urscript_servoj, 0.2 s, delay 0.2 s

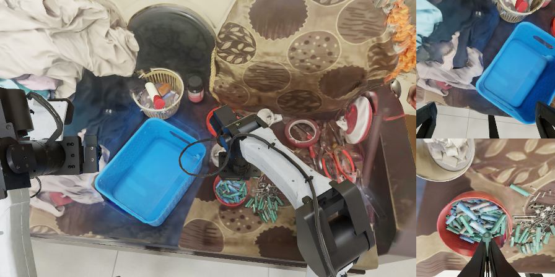R joints 29 108 83 -66 0 29, 302 -65 85, -2 -1 -100, -1 -100 1, 5. L joints 13 77 99 -84 6 11, 273 279 316, 48 1 -88, 2 -100 0, 98. Camera 27 3 858, 45 1 -89, 0 -100 -2
servoj([0.5020, 1.8871, 1.4507, -1.1556, -0.0006, 0.5102]) # right
rq_move(242) # right
servoj([0.2350, 1.3368, 1.7225, -1.4688, 0.1063, 0.1885]) # left
rq_move(0) # left

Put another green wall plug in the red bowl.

servoj([0.5379, 1.9244, 1.4238, -1.0843, 0.0024, 0.5909]) # right
rq_move(255) # right
